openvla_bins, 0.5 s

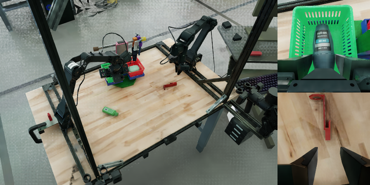R 257 -133 1383, -11 84 53, -19 -54 82, 30. L -173 -123 1404, -22 22 95, 93 -23 27, 46. Camera 1036, 0 -67 -74

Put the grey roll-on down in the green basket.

128 128 128 128 128 128 98 128 128 128 129 128 128 195
